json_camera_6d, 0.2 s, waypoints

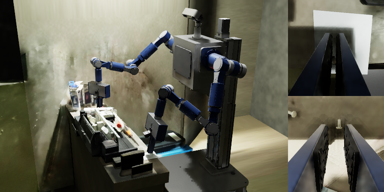R -299 78 2175, -1 94 34, -83 -20 52, 14. L 31 271 1600, -21 94 28, -33 -33 88, 3. Camera 841, 0 -94 -34
{"right": {"position": [-0.299, 0.078, 2.175], "rotation": [-0.555, 0.283, -0.782, -0.832, -0.197, 0.519], "gripper": 0.014}, "left": {"position": [0.031, 0.271, 1.600], "rotation": [-0.921, -0.090, -0.379, -0.331, -0.333, 0.883], "gripper": 0.003}}

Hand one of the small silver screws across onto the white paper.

{"right": {"position": [-0.300, 0.083, 2.180], "rotation": [-0.556, 0.281, -0.782, -0.831, -0.195, 0.521], "gripper": 0.013}, "left": {"position": [0.034, 0.280, 1.602], "rotation": [-0.920, -0.077, -0.385, -0.341, -0.332, 0.880], "gripper": 0.000}}
